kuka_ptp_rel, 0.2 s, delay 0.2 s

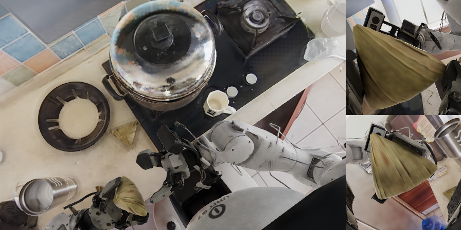R joints -87 -69 57 -131 -19 -11 39, 251 104 291, 19 98 11, 75 -7 -66, 120. L joints 75 -20 -44 -109 82 -25 78, 224 145 291, -10 -90 42, -93 -7 -36, 97. Camera 248 16 870, 16 -11 -98, -56 -83 0

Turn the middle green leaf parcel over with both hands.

R: PTP_REL {A1 1.17, A2 -2.13, A3 -2.04, A4 1.76, A5 -1.71, A6 0.71, A7 -0.02}
L: GRIP(90.5)
